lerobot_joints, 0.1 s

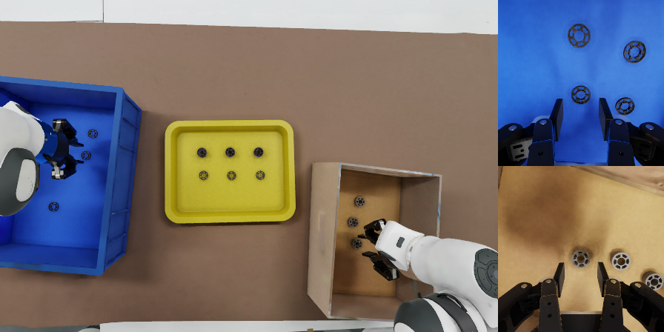R joints 31 -31 -25 -166 -3 138 -89, 321 -326 48, -4 17 -98, 98 21 0, 43. L joints -5 8 -4 -124 1 133 -95, 553 398 48, -1 0 -100, 100 2 -1, 40. Camera 457 2 862, 8 -4 -100, 0 -100 4
{"right_j1.pos": 31.5, "right_j2.pos": -30.9, "right_j3.pos": -24.8, "right_j4.pos": -165.6, "right_j5.pos": -3.0, "right_j6.pos": 138.1, "right_j7.pos": -88.7, "right_grip.pos": 49, "left_j1.pos": -4.8, "left_j2.pos": 7.9, "left_j3.pos": -4.1, "left_j4.pos": -124.3, "left_j5.pos": 0.9, "left_j6.pos": 132.9, "left_j7.pos": -94.7, "left_grip.pos": 46}

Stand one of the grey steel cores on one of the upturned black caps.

{"right_j1.pos": 32.4, "right_j2.pos": -29.9, "right_j3.pos": -25.5, "right_j4.pos": -166.3, "right_j5.pos": -1.8, "right_j6.pos": 139.8, "right_j7.pos": -89.1, "right_grip.pos": 49, "left_j1.pos": -4.8, "left_j2.pos": 7.9, "left_j3.pos": -4.1, "left_j4.pos": -124.3, "left_j5.pos": 0.9, "left_j6.pos": 132.9, "left_j7.pos": -94.7, "left_grip.pos": 45}
